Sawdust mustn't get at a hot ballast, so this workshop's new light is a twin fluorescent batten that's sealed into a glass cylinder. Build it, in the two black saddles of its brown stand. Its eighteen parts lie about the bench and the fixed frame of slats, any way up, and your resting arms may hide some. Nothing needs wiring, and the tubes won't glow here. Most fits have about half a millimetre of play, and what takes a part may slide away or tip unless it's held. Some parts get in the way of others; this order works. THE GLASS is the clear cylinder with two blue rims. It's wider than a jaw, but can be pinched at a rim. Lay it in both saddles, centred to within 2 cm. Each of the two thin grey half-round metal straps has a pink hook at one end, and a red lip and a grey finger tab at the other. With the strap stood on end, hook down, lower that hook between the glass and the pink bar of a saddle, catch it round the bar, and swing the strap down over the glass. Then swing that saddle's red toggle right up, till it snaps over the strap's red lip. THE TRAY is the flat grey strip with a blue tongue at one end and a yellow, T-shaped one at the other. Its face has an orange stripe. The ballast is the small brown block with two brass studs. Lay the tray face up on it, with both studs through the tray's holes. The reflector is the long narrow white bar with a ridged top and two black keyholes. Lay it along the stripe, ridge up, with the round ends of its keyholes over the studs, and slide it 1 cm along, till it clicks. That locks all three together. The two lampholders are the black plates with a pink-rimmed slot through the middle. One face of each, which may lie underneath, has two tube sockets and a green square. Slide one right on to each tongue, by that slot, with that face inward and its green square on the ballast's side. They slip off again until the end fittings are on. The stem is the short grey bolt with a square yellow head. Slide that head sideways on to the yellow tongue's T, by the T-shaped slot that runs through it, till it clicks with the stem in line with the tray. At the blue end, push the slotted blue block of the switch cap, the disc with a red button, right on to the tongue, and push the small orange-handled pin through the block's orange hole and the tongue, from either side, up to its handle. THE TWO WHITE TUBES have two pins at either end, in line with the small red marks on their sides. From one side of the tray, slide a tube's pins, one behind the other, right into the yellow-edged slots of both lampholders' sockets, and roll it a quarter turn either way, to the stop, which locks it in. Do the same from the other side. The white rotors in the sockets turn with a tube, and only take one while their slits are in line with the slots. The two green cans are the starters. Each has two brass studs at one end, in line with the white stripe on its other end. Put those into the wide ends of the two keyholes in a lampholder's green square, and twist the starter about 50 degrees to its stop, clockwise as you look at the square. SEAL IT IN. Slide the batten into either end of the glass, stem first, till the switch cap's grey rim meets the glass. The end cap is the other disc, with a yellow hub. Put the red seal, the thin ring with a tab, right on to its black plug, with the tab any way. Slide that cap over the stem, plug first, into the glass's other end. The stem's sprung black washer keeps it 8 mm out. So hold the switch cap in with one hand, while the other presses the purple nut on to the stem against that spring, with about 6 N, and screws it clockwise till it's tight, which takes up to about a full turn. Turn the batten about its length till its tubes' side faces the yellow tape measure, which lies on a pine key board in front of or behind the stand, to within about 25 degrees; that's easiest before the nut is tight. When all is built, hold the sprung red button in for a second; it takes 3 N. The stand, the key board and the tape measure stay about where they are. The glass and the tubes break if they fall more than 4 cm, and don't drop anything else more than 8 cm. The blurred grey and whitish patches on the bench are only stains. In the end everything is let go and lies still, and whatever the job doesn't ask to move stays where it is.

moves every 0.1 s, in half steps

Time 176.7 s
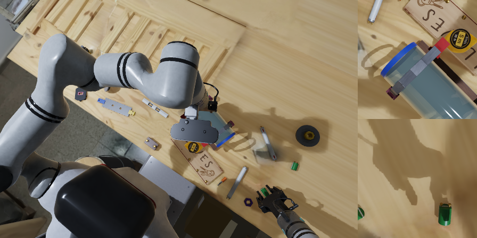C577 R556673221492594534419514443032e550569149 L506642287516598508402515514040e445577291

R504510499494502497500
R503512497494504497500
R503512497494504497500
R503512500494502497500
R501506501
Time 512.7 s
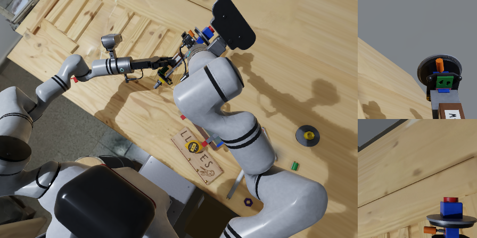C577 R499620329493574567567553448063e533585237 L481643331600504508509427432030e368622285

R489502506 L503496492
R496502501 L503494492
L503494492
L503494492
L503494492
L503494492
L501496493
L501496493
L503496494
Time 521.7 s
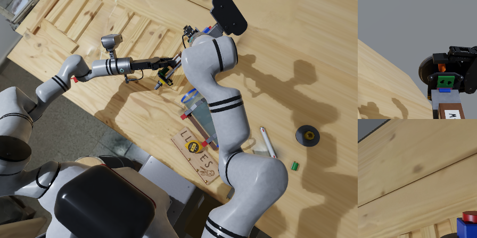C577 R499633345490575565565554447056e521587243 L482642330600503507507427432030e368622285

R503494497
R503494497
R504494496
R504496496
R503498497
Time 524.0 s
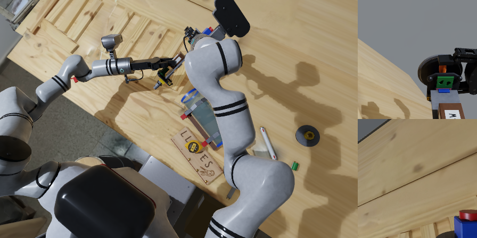C577 R499633344489575566565555448055e523588242 L482642330600503507507427432030e368622285

R506502500
R506502500
R504502499
R504502499500500500486
R500500500500500500491
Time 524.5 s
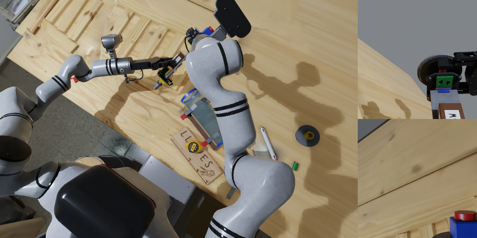C577 R500633343490575565565555448045e524588242 L481642330600503507507427432030e368622285

R499500501500500500494
R499500501500500500494
R500500500500500500494
R499500501500500500504
R499494496500500500514
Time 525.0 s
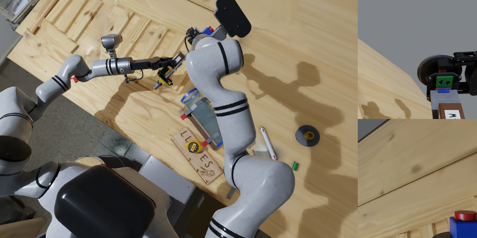C577 R500633344490575565565555448044e523588242 L481642330600503507507427432030e368622285

R500490492501500499505
R501492493
R503500497
hold
hold
R500502500499500501492
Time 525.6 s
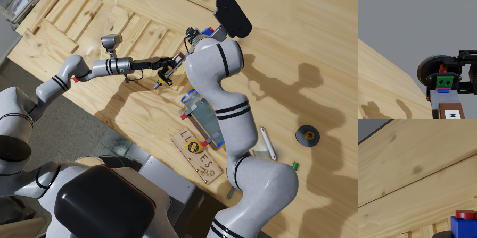C577 R501632343490575566566555448048e525588241 L481642330600503507507427432030e368622285

R500502500499500501492
R499500499500500500492
R499500499500500500495
R499502499500500500492
R499502499500500500492
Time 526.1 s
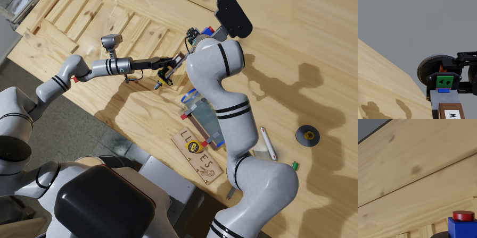C577 R501632342490575566565555448043e525588241 L481642330600503507507427432030e368622285

R499500499500500500492
hold
hold
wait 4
R497498500500500500514
R497496500500500500507
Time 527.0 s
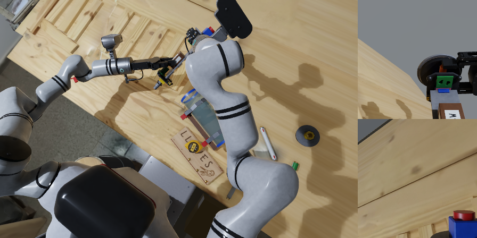C577 R501632342490575566565555447048e525588241 L481642330600503507507427432030e368622285

hold
hold
hold
hold
R500500500500500500492
R501500499500500500492
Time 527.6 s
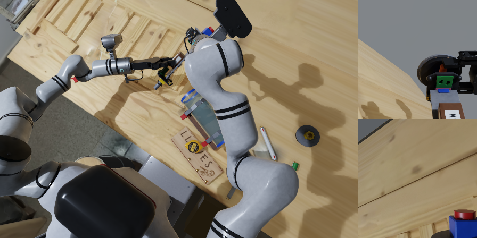C577 R500631342490575566565554447045e525588241 L481642330600503507507427432030e368622285

R501500499500500500492
R501502499500500500495
R500502500500500500493
R500500500501500501494
R500500500501500501495
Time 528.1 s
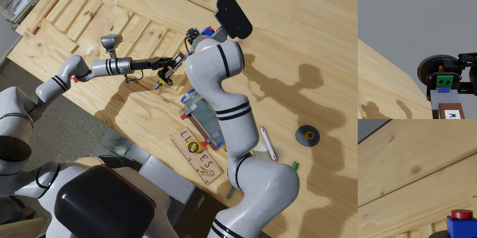C577 R501632342490575566565555447040e525588241 L481642330600503507507427432030e368622285

R499500501500500500505
hold
hold
hold
hold
hold
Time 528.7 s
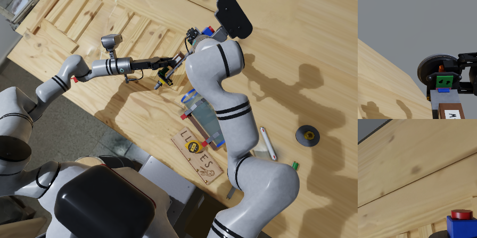C577 R501631342490575566565555447040e525588241 L481642330600503507507427432030e368622285

R500500500500498500514
R500500500500498500510
R500500500500500500506
hold
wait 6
R503482483
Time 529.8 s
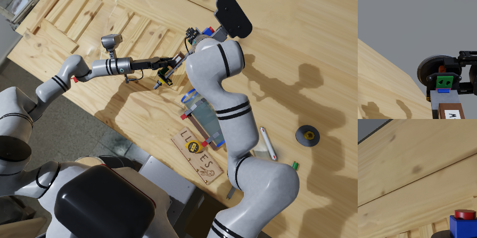C577 R500631341490575566566554448050e526588241 L481642330600503507507427432030e368622285

R506462466
R513452462
R514454461
R527484454496500499481
R543510447492498494481
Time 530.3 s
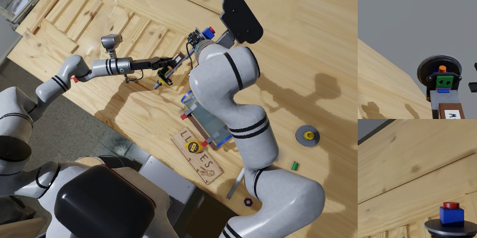C577 R503623330490576564567553448039e533586237 L481642330600503507507427432030e368622285

R546522449489500494488
R543522452490498496500
R544526451490496493500
R550528448490498493500
R531518466493498496500
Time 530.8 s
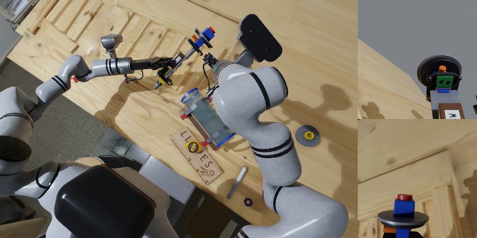C577 R513629319493582557571545446032e540588231 L481642330600503507507427432030e368622285

R533518465492498497500
R537524455490498496500
R549528447489498494500e524518473
R530518465493498496500
R530520465493500496500
